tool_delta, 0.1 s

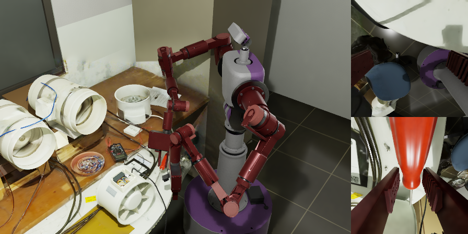R -62 1196 1336, -11 90 -42, 96 0 -26, 28. L -6 1204 1174, -2 100 1, -9 -1 100, 92. Camera 1235, 0 56 83, 100 0 0

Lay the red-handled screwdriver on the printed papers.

R501502493500500501472 L500500500500500500500
